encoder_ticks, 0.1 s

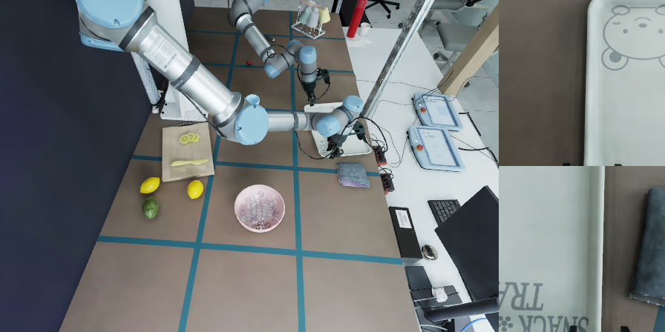R joints 57 -35 38 -64 126 31, 764 -324 41, 0 0 -100, 18 -98 0, 44. L joints -40 -158 -42 -114 -103 -74, 693 35 42, 26 5 -96, 18 -98 -1, 43. Camera 412 -1101 1013, -3 57 -82, 100 7 1
2702,1646,2475,1316,3483,2396,44,1593,250,1571,750,879,1205,43

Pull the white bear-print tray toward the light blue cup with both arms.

2698,1666,2426,1348,3480,2400,44,1592,235,1613,721,878,1206,44
